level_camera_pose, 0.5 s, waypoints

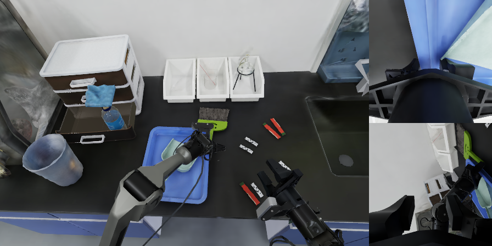R 189 633 275, -39 9 92, -29 93 -22, 45. L 19 830 469, 10 89 44, -99 4 16, 33. Camera 852, -7 81 59, 100 9 0
R547658319461509592471593478045 L505707367510589544401504516033

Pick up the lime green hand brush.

R547659319461509592471593478044 L503700367510587547401504514032
